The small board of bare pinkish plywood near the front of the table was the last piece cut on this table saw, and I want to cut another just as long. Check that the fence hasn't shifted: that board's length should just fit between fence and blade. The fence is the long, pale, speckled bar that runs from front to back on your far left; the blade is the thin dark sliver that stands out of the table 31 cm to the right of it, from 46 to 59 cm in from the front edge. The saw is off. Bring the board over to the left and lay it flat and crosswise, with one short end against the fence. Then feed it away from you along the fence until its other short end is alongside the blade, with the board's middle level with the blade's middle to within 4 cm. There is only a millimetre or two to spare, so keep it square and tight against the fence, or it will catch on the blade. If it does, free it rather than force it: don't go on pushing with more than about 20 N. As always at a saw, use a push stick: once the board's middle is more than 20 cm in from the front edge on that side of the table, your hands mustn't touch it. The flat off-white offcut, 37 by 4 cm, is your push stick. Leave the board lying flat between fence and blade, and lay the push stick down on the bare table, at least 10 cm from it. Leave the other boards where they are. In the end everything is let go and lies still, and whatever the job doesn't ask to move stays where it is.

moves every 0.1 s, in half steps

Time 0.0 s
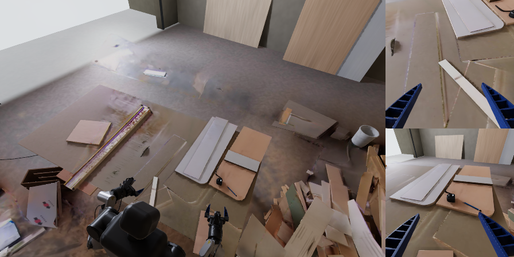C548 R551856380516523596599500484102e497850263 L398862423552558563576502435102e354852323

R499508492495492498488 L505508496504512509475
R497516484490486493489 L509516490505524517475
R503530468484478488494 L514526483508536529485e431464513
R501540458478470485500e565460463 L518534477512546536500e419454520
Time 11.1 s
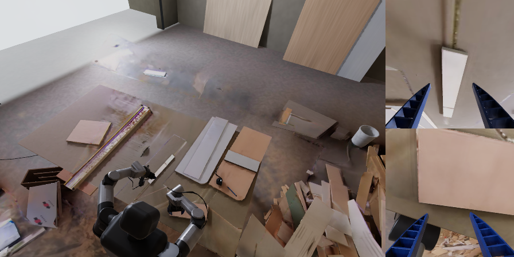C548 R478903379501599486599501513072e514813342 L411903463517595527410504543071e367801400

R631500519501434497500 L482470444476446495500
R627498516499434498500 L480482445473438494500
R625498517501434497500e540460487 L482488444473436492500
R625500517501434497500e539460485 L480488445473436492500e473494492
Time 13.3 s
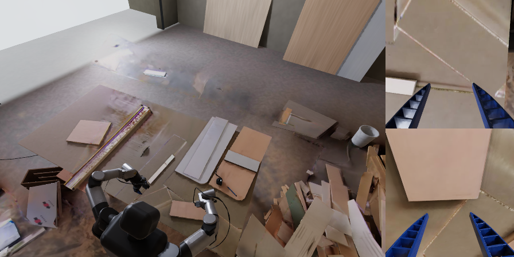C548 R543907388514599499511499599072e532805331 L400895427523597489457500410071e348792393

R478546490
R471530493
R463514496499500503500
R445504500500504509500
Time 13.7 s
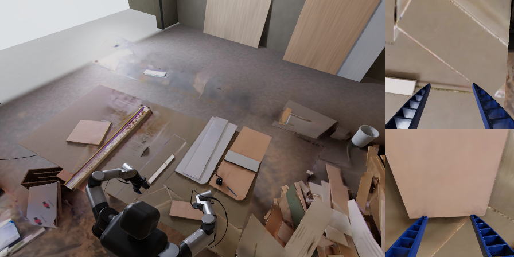C548 R537912387513599499512500599072e530807332 L400895427523597489457500410071e348792393

R434502498501506513500
R413502501504508518500
R404502500503510521500
R399500503503510523500
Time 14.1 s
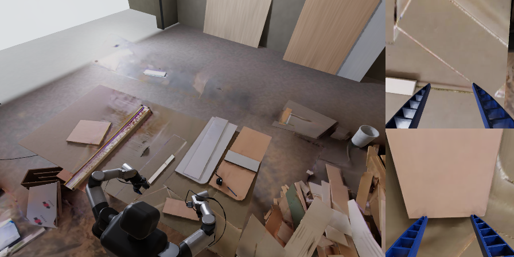C548 R521912387501600500520500598072e530808332 L400895427523597489457500410071e348792393

R395500504505510522500
R392500508506510524500e493526494
R393500510506508524500e491530495
R394500511506510524500
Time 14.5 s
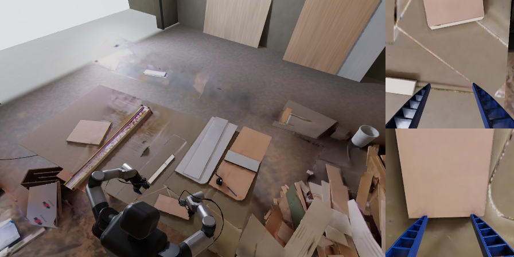C548 R501912389485599505528499596072e529812331 L400895427523597489457500410071e348792393

R393500514506510524500
R393500516506508524500
R392500519508508523500
R394498522508508523500
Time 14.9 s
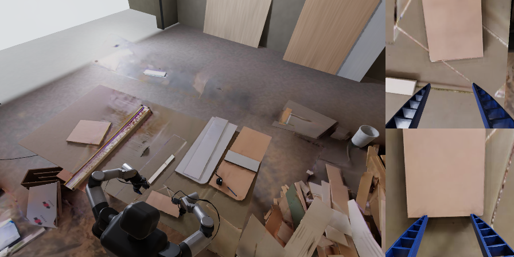C548 R480912392471595512535499594072e526817331 L400895427523597489457500410071e348792393

R397498523508508523500
R402498525508508523500e470538500
R406500526509506520500e467540499
R417500525506506519500
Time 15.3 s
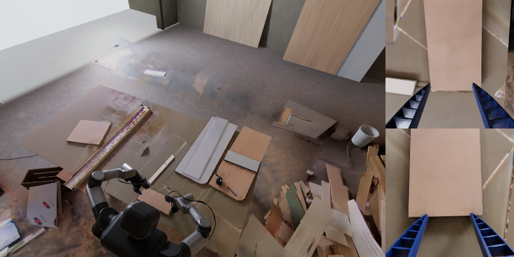C548 R462912398458589519540499592072e521823332 L400895427523597489457500410071e348792393

R431498521505504515500
R452500519505502511500
R463500514504500509500
R481500506
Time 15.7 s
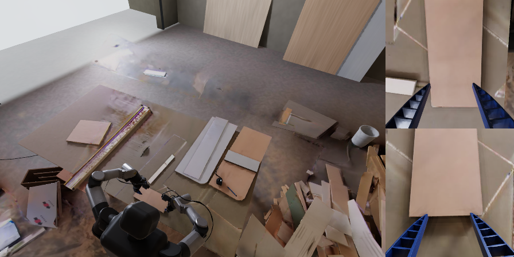C548 R453912401452585522541500591072e516826333 L400895427523597489457500410071e348792393

R490498502
R496498500
R496498500
R496498502
R496498502
R496500502
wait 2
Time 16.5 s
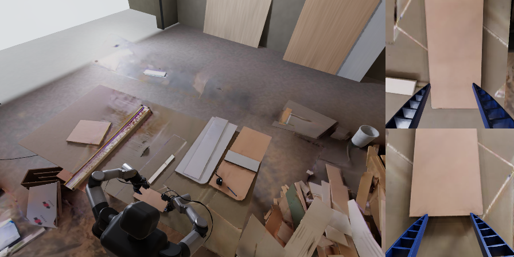C548 R452912401451585522541500591072e517826332 L400895427523597489457500410071e348792393

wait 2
R520488491
R541476480
R576466465 L529504485
R595460452500504500500 L555508472
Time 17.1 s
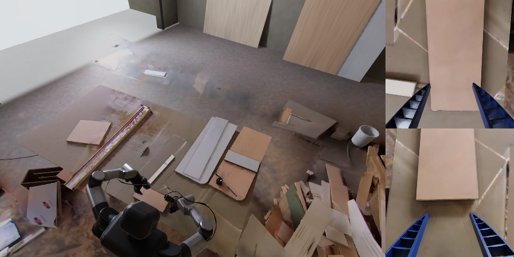C548 R462906396451584522541500591072e525823326 L404895425523597489458500409071e349792394

R611462445502506504500 L594514450498502496500
R615464439502506505500 L614516441
R621466436504506505500 L625516432498502496500
R619466437504506505500e555474397 L624516435e559540520
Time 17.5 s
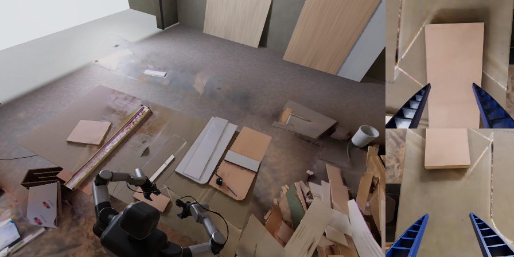C548 R484898385448581526544499590072e541816309 L426898414525596488459500409071e359796398

R619468437502508504500e542474401 L621516436498502496500e564548516
R618466435501508506500 L624516435498502495500
R613468438502508505500 L606514443
R610474441502508504500 L588512453
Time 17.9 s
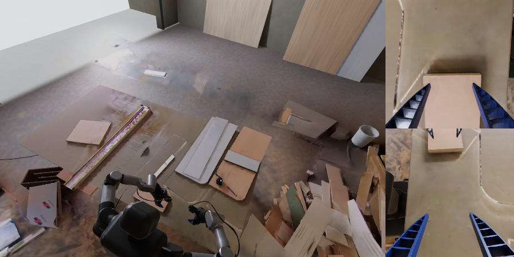C548 R505890373445577531547499588072e547810291 L449901402527595487459500409071e373804401

R591480449499506503500 L559510470499500498500
R578482459498506501500 L544508476e527524497
R554488470 L521504493e512518497
R542492477500504500500 L508502494
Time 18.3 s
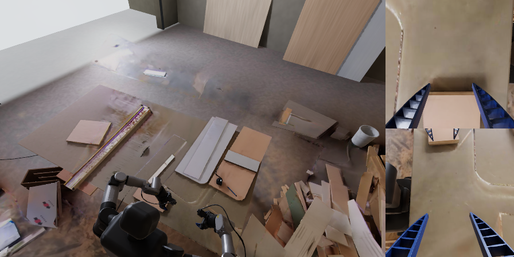C548 R518886366444576533550499587072e549805284 L457902398528595487458499409071e379807401

R522496486
R512502493
R503502497e497508499
R503502497
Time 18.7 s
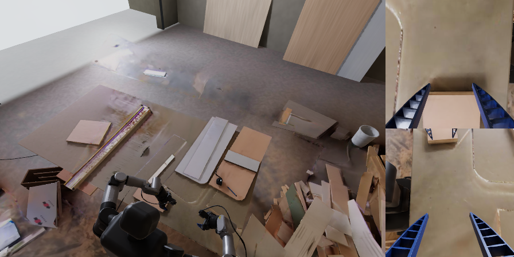C548 R520886365445576533550499586072e549805283 L457903398528595487459499409071e379807401

hold
R502502495
R501502497
R501500497
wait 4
L500516500
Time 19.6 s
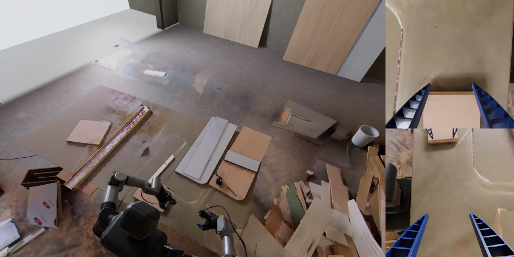C548 R520886365445576533550499586072e549805282 L457903398528595487459500409071e379808400

L497534499
L488544499
L483546501
L471528508501502502500
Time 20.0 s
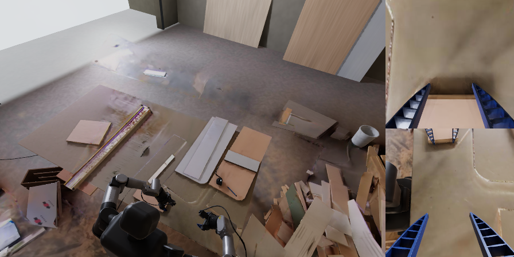C548 R520886365445576533550499586072e549805282 L454911399528595487459500409071e378811399

L460510513
L443500525503502507500
L430500529505502511500
L414502538506502513500e452492495
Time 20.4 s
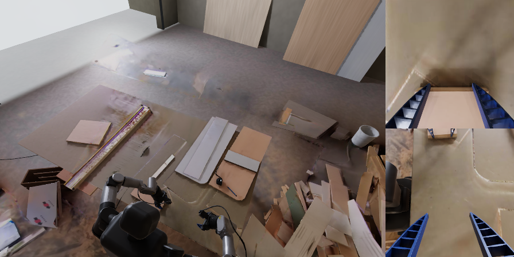C548 R520886365445576533550499586072e549805282 L443911404523597489457500410071e372809399

L405502542506500513500e448492492
L403502542506500513500
L405500542506502515500
L403500542506500515500
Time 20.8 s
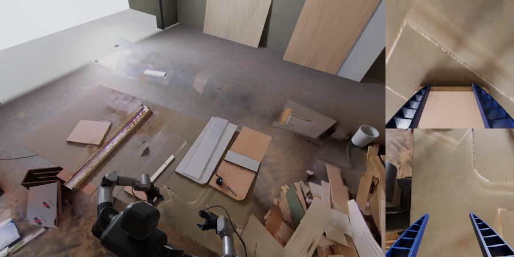C548 R520886365445576533550499586072e549805282 L424911413515599494456501410071e363806398

L403502542505500515500
L401502543505500515500
L403500542506498513500e461496485
L401500543506498513500e461498485
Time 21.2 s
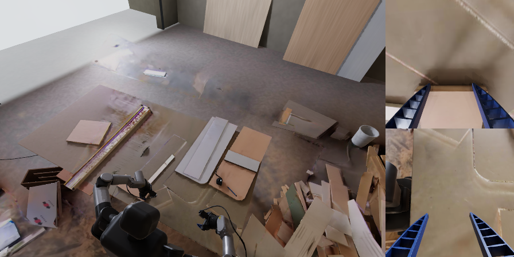C548 R520886365445576533550499586072e549805282 L405911422505600498455500411071e356803396

L402502545506498515500
L404500546506498515500
L404500546506498515500
L402500545506498515500
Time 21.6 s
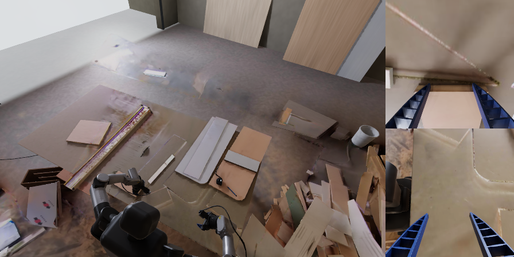C548 R520886365445576533550499586072e549805282 L386910432496600503456501410071e351802394

L404500544506498513500
L404500546506498513500
L404500546506496515500e487512490
L404498546506496515500e489516490
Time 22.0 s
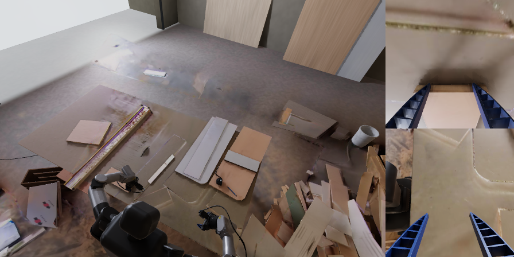C548 R520886365445576533550499586072e549805282 L367910442486599507457500410071e349802393

L406500545506496513500
L412500543506496513500
L417500540505496511500
L431500532504498509500
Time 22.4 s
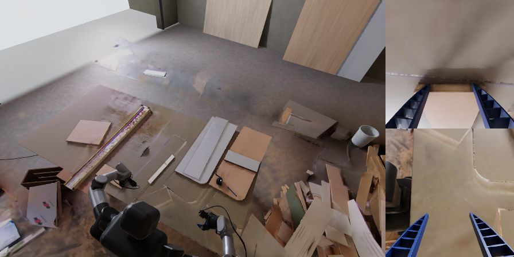C548 R520886365445576533550499586072e549805282 L350910451477597511458500409071e349805392

L440500526504498509500
L459502520501498506500
L467502514500498504500
L485500506
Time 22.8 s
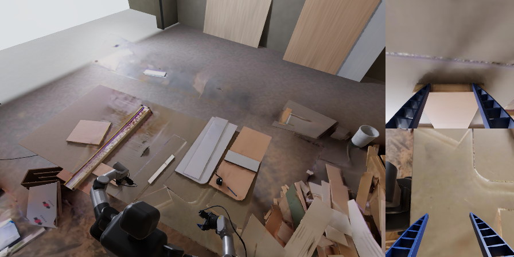C548 R520886365445576533550499586072e549805282 L341910455473596511459500409071e351807392

hold
hold
hold
L498500501
L495500502
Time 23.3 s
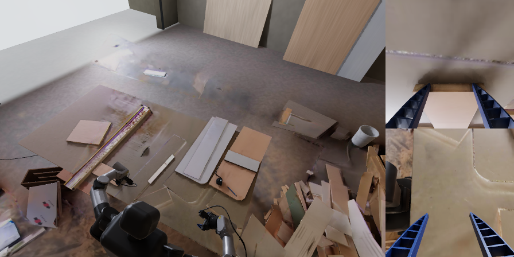C548 R520886365445576533550499586072e549805282 L341910455473596511459500409071e351807393

L492500506
L491500504
L493500503
L491500504
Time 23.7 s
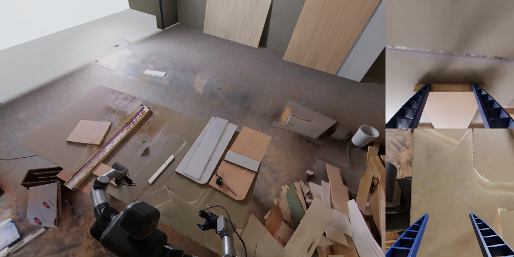C548 R520886365445576533550499586072e549805282 L339910456473596511459499409071e351808393

L491500504
L493502503
L493502503
L493500503
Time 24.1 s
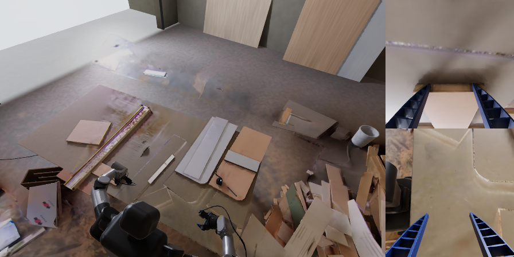C548 R520886365445576533550499586072e549805282 L338910456473596511459499409071e352808393

L491500504
L486500504
L486498504
L500500500500500500500
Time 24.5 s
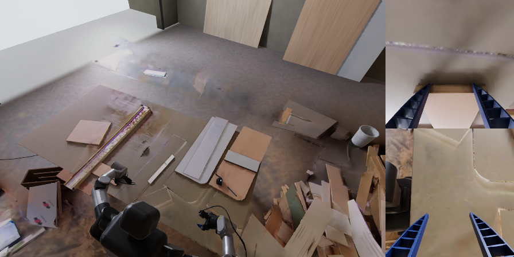C548 R520886365445576533550499586072e549805282 L338910457475596511459500409071e352809393

hold
hold
hold
L518484490500492496505
L538470481501484488505
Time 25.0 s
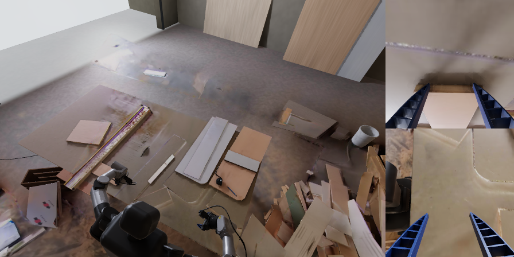C548 R520886365445576533550499586072e549805282 L340908455476597510464501407074e350807392

L571466478503472477500
L595468474504460470500
L606478473506452463500
L607488475507450460500
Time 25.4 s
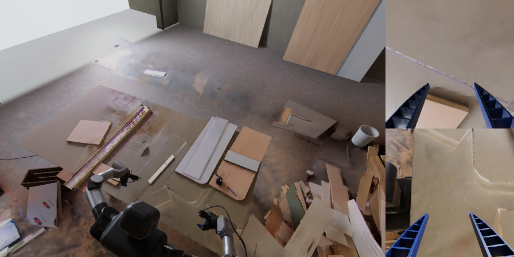C548 R520886365445576533550499586072e549805282 L360903450496599510496510401076e344800390

L604492474505448461500
L604492474505448461500
L604492474505448461500e473500477
L605494471505448461500e473506479
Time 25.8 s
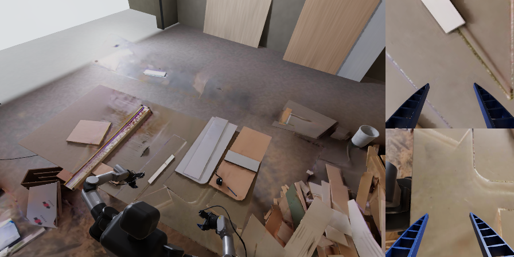C548 R520886365445576533550499586072e549805282 L381902445520597517539509408076e339799387

L599496483508452459500
L591498493513456459500
L574506514520462461500
L561512526526470465500
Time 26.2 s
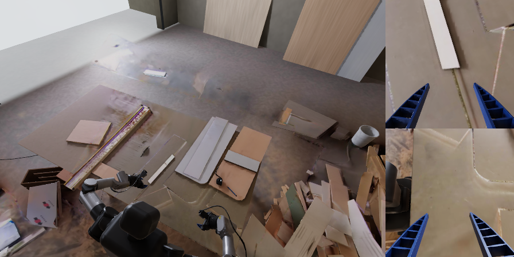C548 R520886365445576533550499586072e549805282 L398901448537584538568503427076e336803383

L534512513516482478500
L531512526520486476500e493574464
L533516551531478471500
L527522547529478472500
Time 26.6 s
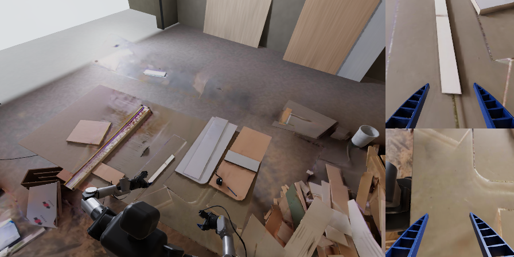C548 R520886365445576533550499586072e549805282 L406903456546567558577503436076e336820375

L519520540526480474500
L514512531518484481500
L511510519511488484500
L504502514506494493500
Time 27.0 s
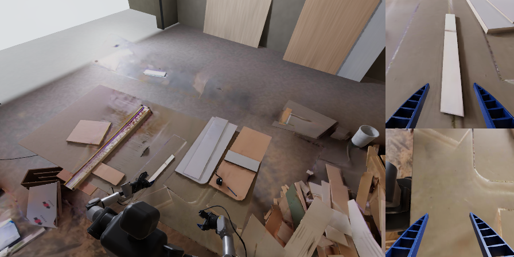C548 R520886365445576533550499586072e549805282 L409906461547553570583500444076e342836365

L499504503
Le504508494
hold
hold
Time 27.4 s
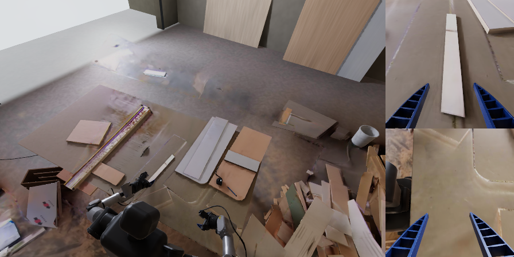C548 R520886365445576533550499586072e549805282 L409906462547553571583500445076e343838364

hold
hold
hold
hold
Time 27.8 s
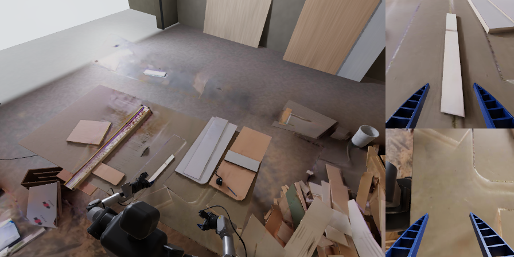C548 R520886365445576533550499586072e549805282 L409906461547553570583500445076e343838364

Le510518483
Le522536466
Le532544458
L498498501498496495500e540546456
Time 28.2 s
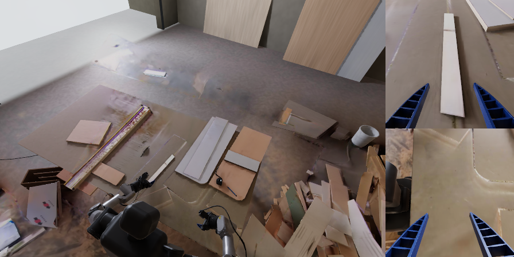C548 R520886365445576533550499586072e549805282 L410906461547554570581505442076e347844359

L496498502496494491500e548548455
L494500501494492487500e558550453
L495500498494490485500e567550453
L498502495493492488500
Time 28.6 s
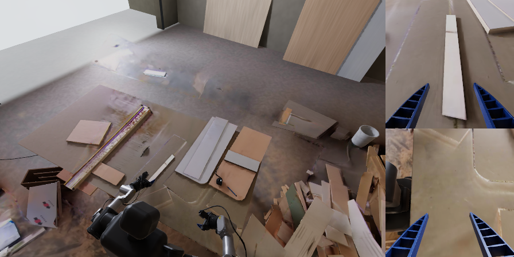C548 R520886365445576533550499586072e549805282 L409906462546553571583503444076e353849354

L499502492497498493500
L500500496e539526474
Le537524480
hold
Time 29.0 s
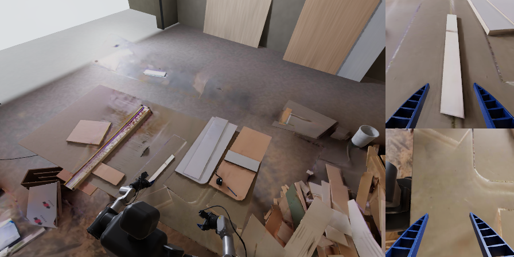C548 R520886365445576533550499586072e549805282 L409906462547553571584499445076e357852351

hold
hold
L501502497
hold
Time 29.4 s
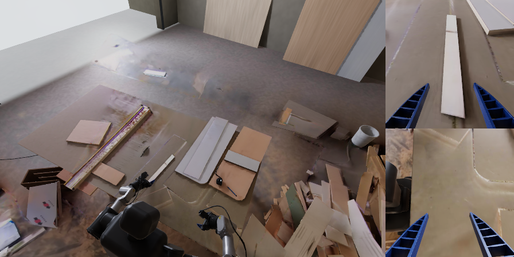C548 R520886365445576533550499586072e549805282 L409906462547553571583500444076e358852351

hold
hold
hold
hold
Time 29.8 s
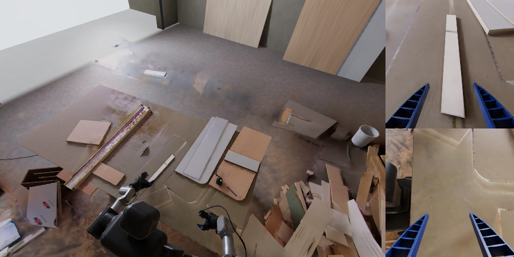C548 R520886365445576533550499586072e549805282 L409906462547553571583500444076e358853351

L502504499
L502508499
L503510501
L504508500
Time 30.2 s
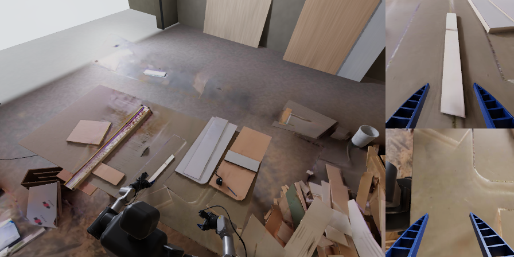C548 R520886365445576533550499586072e549805282 L409907462547553571583500445076e358853351

L504508500
L504508500
L504508500
L504508500500502500500
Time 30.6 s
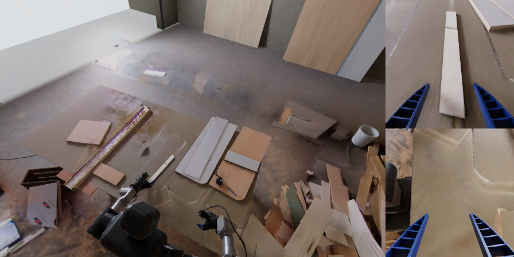C548 R520886365445576533550499586072e549805282 L410909462547553570583500444076e359853352

L504508500
L501508502
L501506502
L500506500
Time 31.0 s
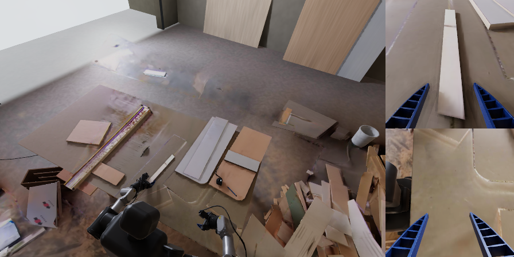C548 R520886365445576533550499586072e549805282 L410911462548553570583499444076e359852353

L500508500
L500506500
L501506502
L501508502
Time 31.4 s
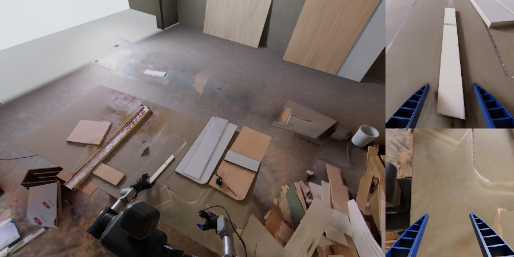C548 R520886365445576533550499586072e549805282 L410912462548553570583499444076e359852353

L500506500
L500506500
L500508500
L500500500
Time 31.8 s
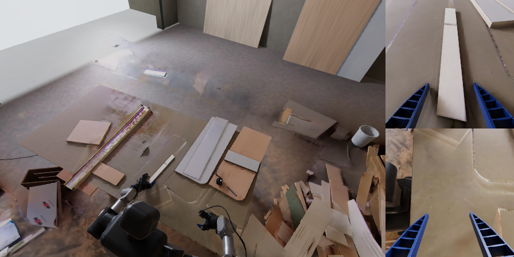C548 R520886365445576533550499586072e549805282 L410913462548552571583500444076e359852354

L500500500
hold
hold
hold
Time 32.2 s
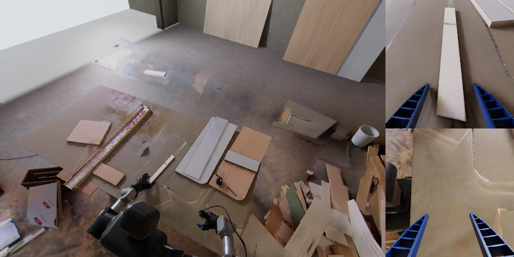C548 R520886365445576533550499586072e549805282 L410913462548553570583500444076e359852354

L499500498500500500460
L500500496500500500460
L500500496500500500460
L502500499500500500460
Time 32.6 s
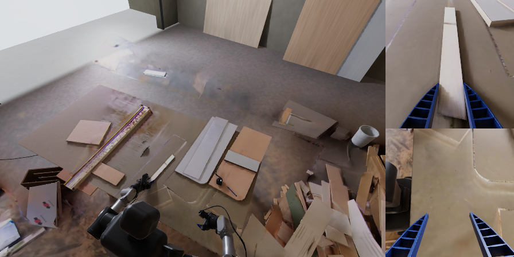C548 R520886365445576533550499586072e549805282 L410913462548553570583500444040e359852353

L502500499500500500460
L502498499500500500461
L494476492500498500461
L486452482498496501490
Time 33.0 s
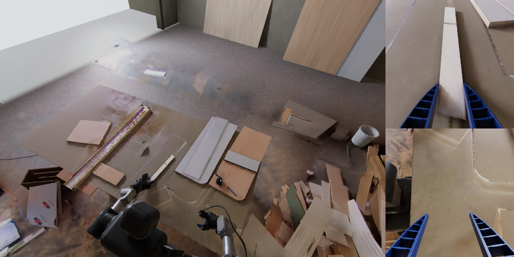C548 R520886365445576533550499586072e549805282 L409910460547554570583499444040e358853351

L470420472498494501490
L460402463496492502490
L428410446495490504490
L406424434495490504490
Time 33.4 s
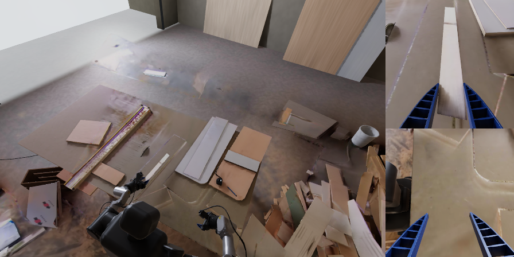C548 R520886365445576533550499586072e549805282 L399893451543557570586498449040e352852338

L380452421493490505490
L372466416493488505490
L364478413492488506490
L367474414492488506490
